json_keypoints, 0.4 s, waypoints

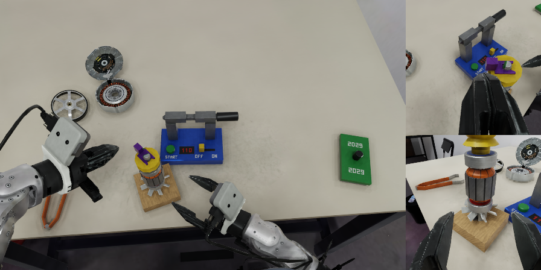R 275 10 94, 71 70 -2, 70 -71 -1, 58. L 339 117 202, 46 -75 -48, -85 -53 2, 0. Camera 60 31 687, 48 -12 -87, -25 -97 0
{"right": {"points": [189.3, -74.3, 97.2, 247.7, 37.6, 94.6, 302.4, -18.3, 94.1]}, "left": {"points": [283.9, 206.8, 260.0, 330.4, 111.7, 202.5, 347.4, 122.3, 202.2]}}

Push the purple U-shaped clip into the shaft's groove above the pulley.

{"right": {"points": [189.4, -74.2, 97.2, 247.2, 38.2, 94.5, 303.0, -18.8, 94.1]}, "left": {"points": [335.3, 214.5, 166.2, 373.2, 115.9, 108.5, 390.0, 126.1, 105.5]}}
